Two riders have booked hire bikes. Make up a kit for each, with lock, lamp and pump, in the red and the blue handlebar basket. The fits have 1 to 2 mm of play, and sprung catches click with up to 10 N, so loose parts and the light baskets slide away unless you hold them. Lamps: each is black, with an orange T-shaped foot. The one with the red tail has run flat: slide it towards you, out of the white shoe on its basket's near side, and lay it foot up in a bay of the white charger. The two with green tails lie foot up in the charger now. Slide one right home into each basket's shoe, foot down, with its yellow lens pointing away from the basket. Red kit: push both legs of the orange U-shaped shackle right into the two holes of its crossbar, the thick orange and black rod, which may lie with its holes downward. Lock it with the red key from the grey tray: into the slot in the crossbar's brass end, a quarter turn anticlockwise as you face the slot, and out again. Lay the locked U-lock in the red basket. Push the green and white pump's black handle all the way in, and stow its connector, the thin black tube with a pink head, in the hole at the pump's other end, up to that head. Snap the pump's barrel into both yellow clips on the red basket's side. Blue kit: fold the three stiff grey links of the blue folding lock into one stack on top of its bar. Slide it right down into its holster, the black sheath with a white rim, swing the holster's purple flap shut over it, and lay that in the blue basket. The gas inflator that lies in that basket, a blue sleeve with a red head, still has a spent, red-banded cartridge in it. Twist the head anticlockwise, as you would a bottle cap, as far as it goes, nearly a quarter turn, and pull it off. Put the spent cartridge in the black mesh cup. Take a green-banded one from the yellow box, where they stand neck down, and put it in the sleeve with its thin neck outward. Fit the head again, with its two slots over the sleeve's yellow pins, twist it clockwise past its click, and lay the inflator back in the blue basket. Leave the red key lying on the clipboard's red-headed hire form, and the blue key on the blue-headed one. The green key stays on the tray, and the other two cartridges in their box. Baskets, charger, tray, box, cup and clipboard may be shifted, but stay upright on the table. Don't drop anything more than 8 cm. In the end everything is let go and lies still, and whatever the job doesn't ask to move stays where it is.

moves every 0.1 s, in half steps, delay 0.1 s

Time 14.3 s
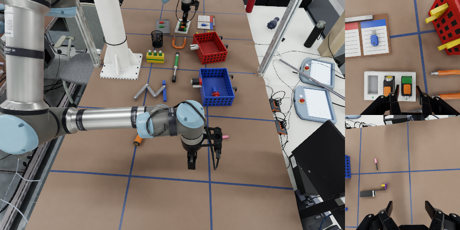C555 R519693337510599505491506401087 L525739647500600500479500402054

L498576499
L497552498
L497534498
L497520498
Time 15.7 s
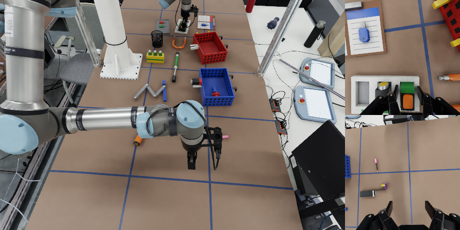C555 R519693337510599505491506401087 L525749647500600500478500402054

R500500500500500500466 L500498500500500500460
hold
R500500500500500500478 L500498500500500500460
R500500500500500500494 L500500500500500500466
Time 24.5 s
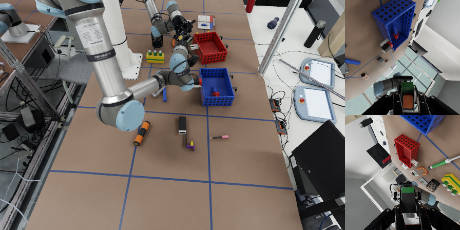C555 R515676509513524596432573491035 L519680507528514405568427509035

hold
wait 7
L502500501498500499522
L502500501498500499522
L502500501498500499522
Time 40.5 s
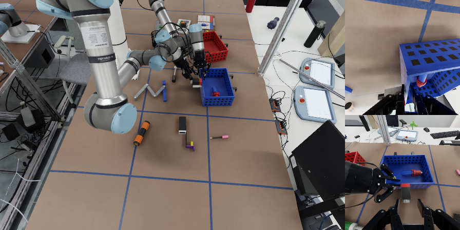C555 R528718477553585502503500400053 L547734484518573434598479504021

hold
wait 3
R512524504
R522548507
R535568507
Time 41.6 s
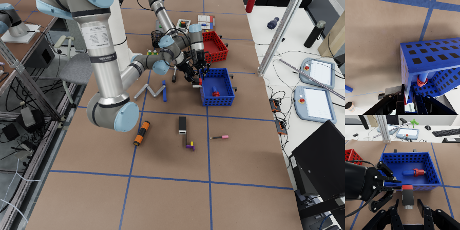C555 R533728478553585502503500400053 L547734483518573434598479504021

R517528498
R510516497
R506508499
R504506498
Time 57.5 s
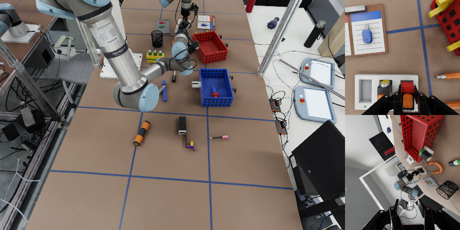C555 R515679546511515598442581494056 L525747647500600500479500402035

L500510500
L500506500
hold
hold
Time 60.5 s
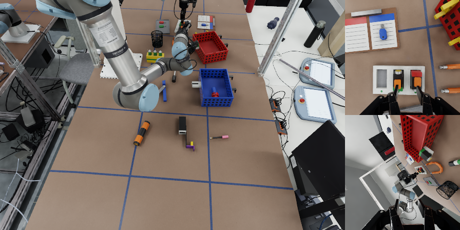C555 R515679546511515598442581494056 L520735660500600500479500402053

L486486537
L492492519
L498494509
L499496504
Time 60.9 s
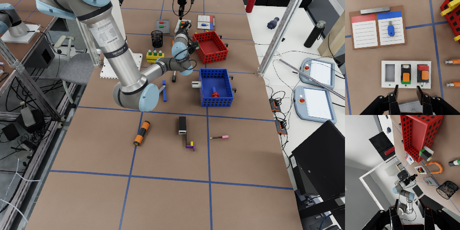C555 R515679546511515598442581494056 L518733665500600500479500402053

hold
hold
hold
L501502496
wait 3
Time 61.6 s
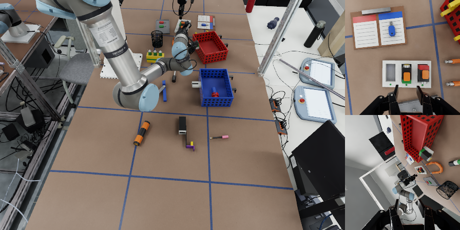C555 R515679546511515598442581494056 L518733665500600500479500402053

hold
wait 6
L500526503
L502552501
L502576501
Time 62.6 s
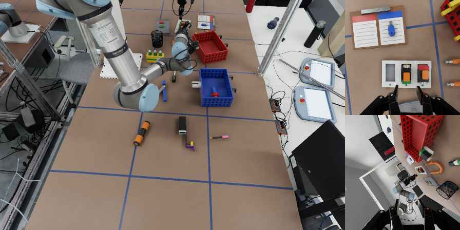C555 R515679546511515598442581494056 L518735665500600500479500402053

L501590498
L501584498
L501572498
L500550497
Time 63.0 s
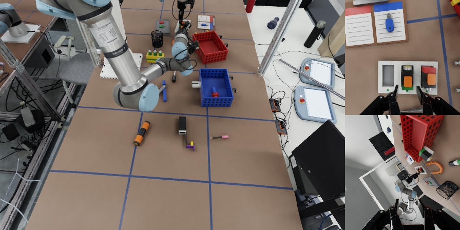C555 R515679546511515598442581494056 L518746665500600500479500402053

L500530497
L501516496
L501508496
L502504497
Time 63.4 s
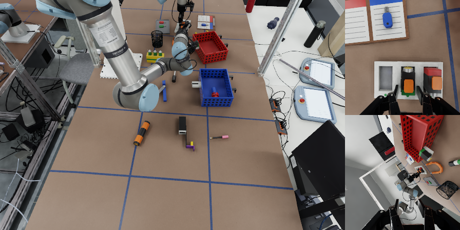C555 R515679546511515598442581494056 L518748665500600500479500402053

hold
hold
hold
hold
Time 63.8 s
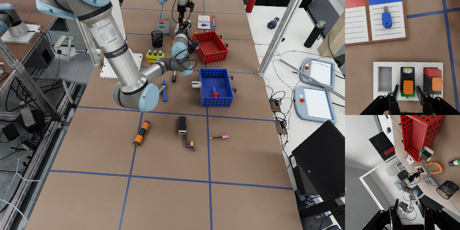C555 R515679546511515598442581494056 L518749665500600500479500402053

hold
L499498502500500500460
L499498502500500500460
L499498502500500500460
hold
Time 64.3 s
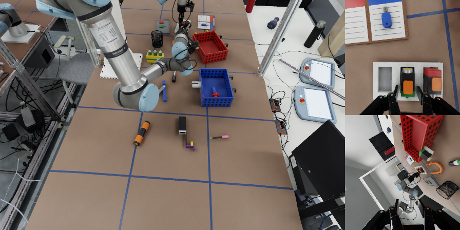C555 R515679546511515598442581494056 L518749665500600500479500402045

L500498500500498500460
L500500500500498500466
L500500500502498501466
L500500500500500500466
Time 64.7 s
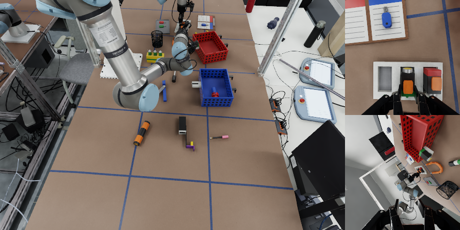C555 R515679546511515598442581494056 L518749665500600500479500402035

hold
hold
hold
hold
hold
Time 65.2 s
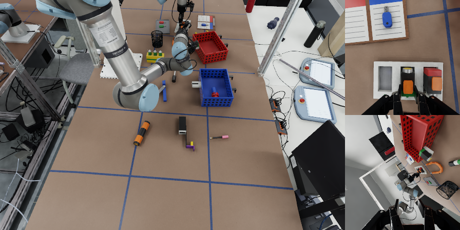C555 R515679546511515598442581494056 L518749665500600500479500402035

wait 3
R479526507493490512500 L500472500
R458552515489482524500 L500446500
R443574521484474533500 L498420480501506493490
R432586525482470539500 L497406459497514485490
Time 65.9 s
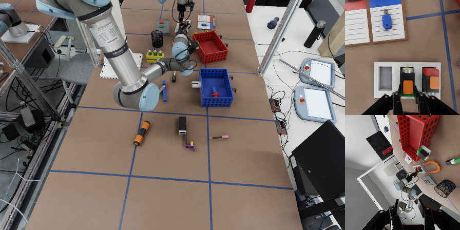C555 R513682547506519598438577489056 L518745664501600500479500402035

R443568521485476532500 L491404411493534467490
R458548515490482523500 L488408370491550450490
R475528509494490513500 L484414334489562437490
R486514504498494506500 L481414311488570429490
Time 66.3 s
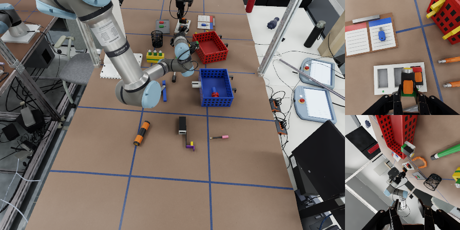C555 R507690549494524597430568478056 L518734653515599496464502407035

R492508504 L480414297486574425490
R493504502 L479412292484576424490
R496502502 L478412290484576421490
L476412289484576421490
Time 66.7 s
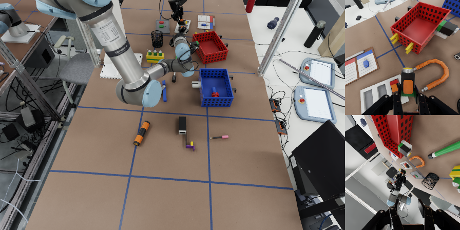C555 R506691549492525597430567477056 L516724629542589481439512422035

L475412291484576421490
L473412290484576421490
L473412290485576422490
L472416294485576422490
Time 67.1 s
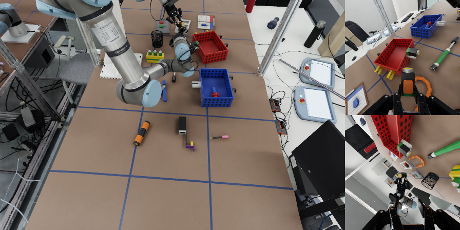C555 R505691549492524597430567477056 L513714603559570459423531444035

L472416294485574422490
L472416294485574422490
L474424314486568428490
L477432333488560434490
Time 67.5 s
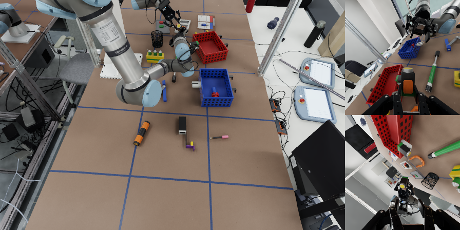C555 R506691549492524597430567477056 L511704578561547436423554466035

L482452381490544454490
L487468423494528469490
L492482458497516485490
L498492480499508492490
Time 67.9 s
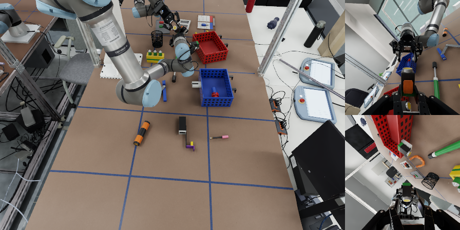C555 R506691549492524597430568477056 L508698565556533424429566477035

L499496492
hold
hold
hold
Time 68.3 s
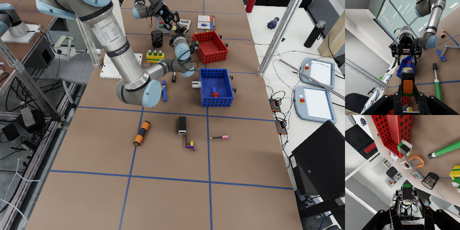C555 R506691549492524597430567477056 L508698564555532423430568478035

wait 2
R497504523500502500500
R494510546498504499500
R492514568
R488518582
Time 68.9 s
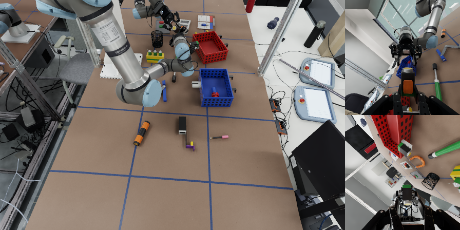C555 R505691552493525597430568478056 L508698564555532423430568478035

R489518578
R492516571
R493512551
R495508535
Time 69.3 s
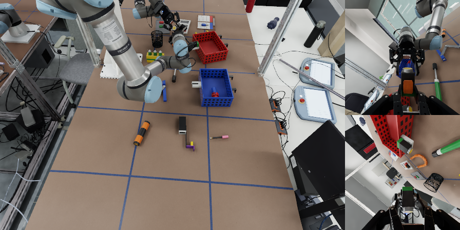C555 R505693561494525597430568478056 L508698564555533423430568478035

R497504520
R497502510
R497502508
R498502506
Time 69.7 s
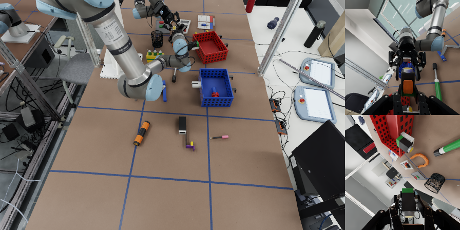C555 R504694563494525597430568478056 L508698564555533423430568478035

R498500503
hold
hold
hold
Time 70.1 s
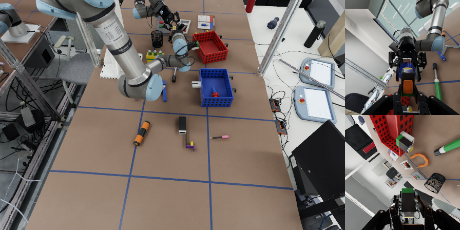C555 R504694563494525597430568478056 L508698564555533423430568478035

hold
R500500500500502500460
R500500500500502500460
R500500500500502500460
hold
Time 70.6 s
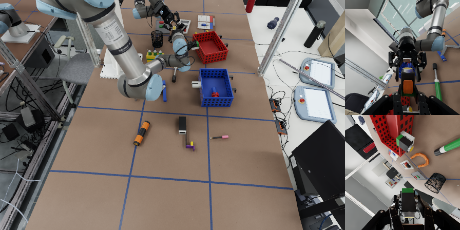C555 R504694563494525597430568478044 L508698564555532423430568478035

R501502498499500502460
R498502499499500502464
R500502500499500502464
R500502500499500502464
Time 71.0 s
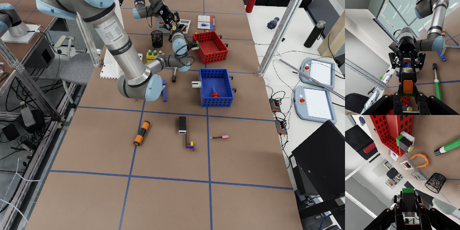C555 R504694563495525597429568479035 L508698564555532423430568478035

hold
hold
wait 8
L500500500500500500522
L500500500500500500522
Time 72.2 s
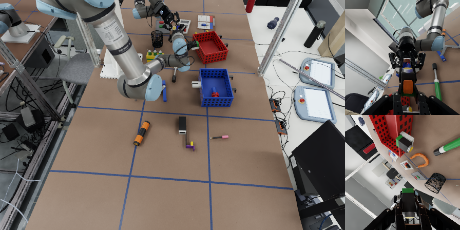C555 R504694563495525597429567478035 L508698564555533423430568478035

L500500500500500500522
L500500500500500500522
L500500500500500500522
L500500500500500500508
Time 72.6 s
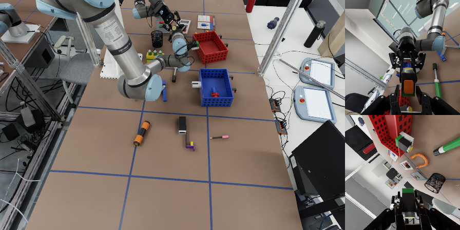C555 R504694563495526596429567478035 L508698564555532423430568478057

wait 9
R501498486 L481490523
R500496472500500497490 L464480548
R486522453487508484490 L464480543505500507500
R473548438474518472490 L469484532509500515500
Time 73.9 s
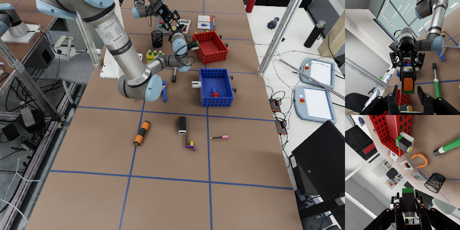C555 R504694562495526596430568478035 L506696567555533423430567478057

R459584424456528455490 L503504477519500528500
R443610414445534444490 L533526427526500538500
R447620394434532435490 L563542382534500547500
R452622377425530430490 L584552350538500555500
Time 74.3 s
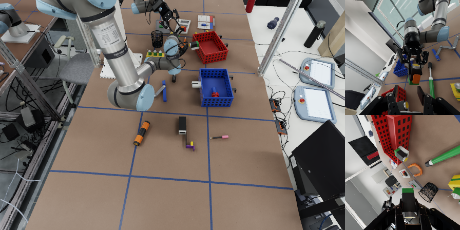C555 R500704553513541590440576474035 L507698563550545426422560484057

R469614355418522430490 L595558333541500558500
R485604339411514432490 L601562325543500562500
R501588325409506435490 L605562320543500562500
R513576316406502438490 L606560319544500563500
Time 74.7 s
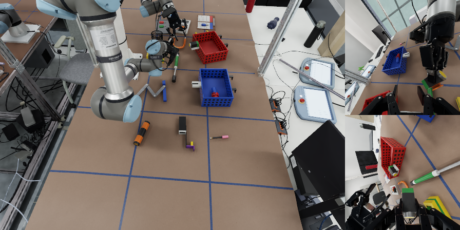C555 R497718536536562570459578452035 L518705542536567435409542493057

R528558310404496441490 L604560317544500563500
R541544307401492444490 L606558316544500563500
R555526306400486449490 L606556316544500563500
R564510303399482453490 L604554314543500565500
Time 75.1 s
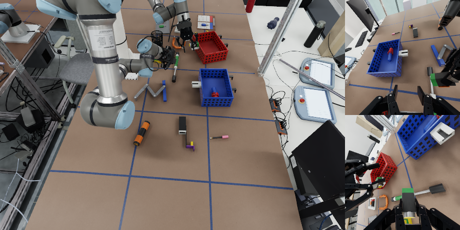C555 R501725514552574543477560424035 L530714520516585450402518499057

R576496302398480458490 L601550322541500561500
R581488301397478459490 L596546328540500560500
R582488317406480464490 L583538351536500551500
R577494336415480468490 L572532371531500545500
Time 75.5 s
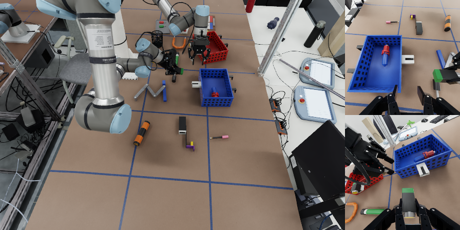C555 R510725490564576516493526404035 L542722498493593465400492500057

R563516382439486477490 L548518411521500532500
R552536421458490485490 L531508445514500521500
R536536455476494491490 L515500471507500511500
R523530475488498496490 L507498488503500505500
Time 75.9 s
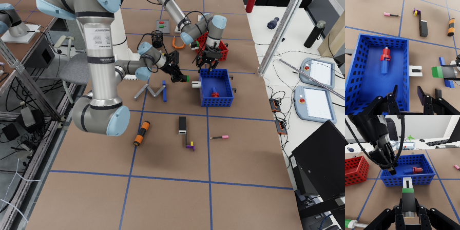C555 R517727477570572501500502400035 L548724487481594473402480499057

R513518487494498498490 L504498495
R506510492 L504498498
R504506495
hold
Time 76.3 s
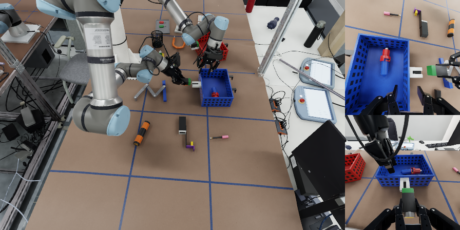C555 R519729476570571500501500400035 L548724487480594474402479499057

hold
hold
hold
hold
L491520498500500500464
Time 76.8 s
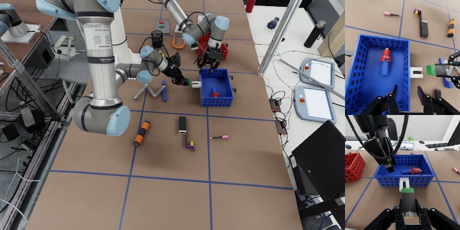C555 R519729475571571500501500400035 L549724486480594474402479499057

L482540496500500500464
L475558496500500500464
L468570492
L470562489500500500471
